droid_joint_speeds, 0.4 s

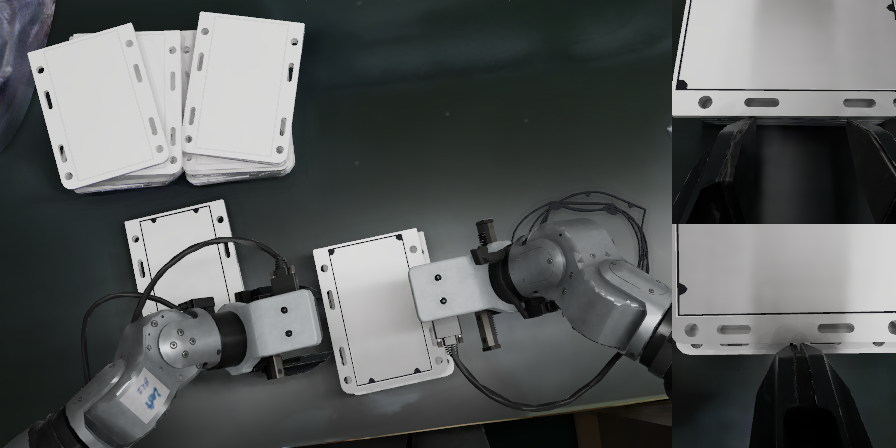R joints -51 -68 62 -19 25 25 50, 209 -101 57, -9 47 -88, 99 16 -2, 0. L joints -20 51 -34 -35 -18 45 -39, 190 21 53, 9 -74 -67, -99 -15 3, 51. Camera 159 5 869, 16 -1 -99, -6 -100 0

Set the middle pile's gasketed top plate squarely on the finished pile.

[-0.43, 0.82, 0.04, 0.18, 0.07, 0.73, -0.13, 1.00, 0.31, 0.48, 0.52, 0.55, -0.14, -0.84, -0.51, 0.37]
